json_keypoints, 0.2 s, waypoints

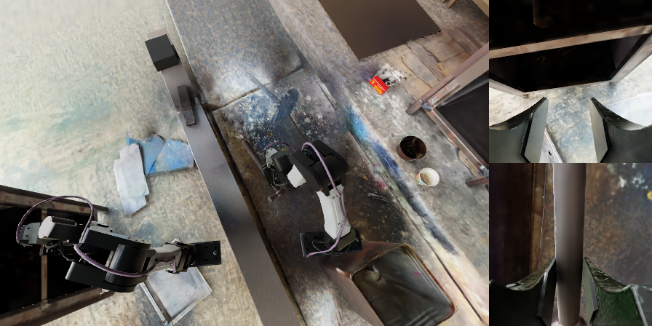R 296 -80 233, 42 36 -83, 46 -88 -15, 28. L 86 660 459, -6 89 -45, 100 3 -7, 48. Camera 40 44 1271, 31 -1 -95, -9 -100 -1
{"right": {"points": [246.4, -123.1, 333.3, 285.4, -58.6, 236.9, 307.2, -100.6, 229.6]}, "left": {"points": [92.7, 552.7, 512.6, 119.7, 660.6, 456.2, 51.8, 658.6, 460.9]}}

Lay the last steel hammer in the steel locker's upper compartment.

{"right": {"points": [255.5, -134.4, 370.1, 302.8, -66.5, 282.6, 314.3, -82.4, 278.8]}, "left": {"points": [103.0, 534.3, 530.6, 146.5, 640.5, 481.8, 79.0, 647.6, 484.3]}}
